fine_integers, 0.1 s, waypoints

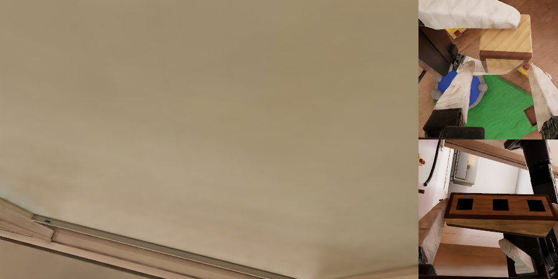R 122 76 216, -60 79 13, -15 -27 95, 95. L 130 96 228, -49 -45 -74, -72 69 6, 48. Camera 521 97 952, -45 -9 -89, -19 98 0
12158,7563,21608,8595,-17062,-21393,9497,12985,9601,22845,9867,-22216,2975,4805

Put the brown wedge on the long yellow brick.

12102,7569,21568,8568,-17050,-21433,5363,12435,9289,22445,9843,-22188,2913,4906
